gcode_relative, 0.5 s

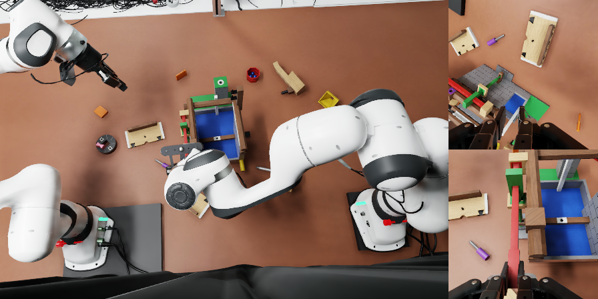R 166 143 176, 52 5 -85, 7 -100 -2, 15. L 427 350 272, -20 -50 -84, 82 39 -42, 21. Camera -165 28 1171, 35 -1 -94, -6 -100 -1

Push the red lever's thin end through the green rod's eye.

T1 G91 G1 X-0.8 Y-0.2 Z0.0 A0.0 B0.0 C0.0 S0.0
T2 G91 G1 X0.0 Y0.0 Z0.0 A0.0 B0.0 C0.0 S20.8
